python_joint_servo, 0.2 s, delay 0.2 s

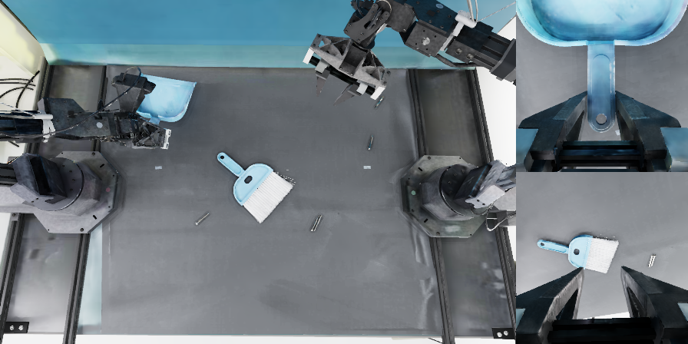R joints -35 1 5 17 81 77, 164 -131 230, -19 22 -96, -44 -89 -12, 34. L joints 26 -18 60 22 39 -69, 139 286 55, 29 -6 -95, -19 -98 0, 23. Camera -159 14 815, 26 -1 -96, 1 -100 1
right.servo_j([-0.616, 0.011, 0.093, 0.295, 1.416, 1.352])
right.gripper.move(0.034)
left.servo_j([0.453, -0.309, 1.055, 0.388, 0.675, -1.211])
left.gripper.move(0.023)

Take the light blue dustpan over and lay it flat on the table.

right.servo_j([-0.616, 0.014, 0.093, 0.295, 1.417, 1.352])
right.gripper.move(0.035)
left.servo_j([0.469, -0.212, 1.096, 0.455, 0.564, -1.292])
left.gripper.move(0.000)
